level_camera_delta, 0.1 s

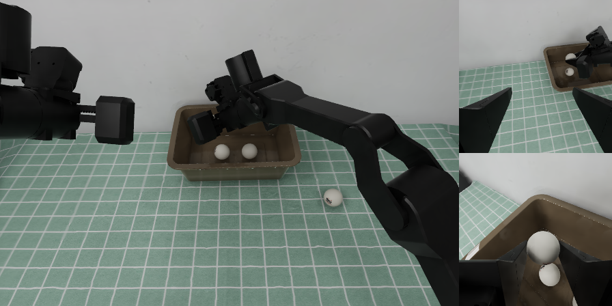R -57 451 526, -58 64 49, 74 17 65, 37. L -221 290 354, 12 67 73, 99 -1 -15, 83. Camera 559, -2 73 69, 100 3 0

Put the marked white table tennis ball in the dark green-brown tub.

R489548520502498503495 L500500500500500500501
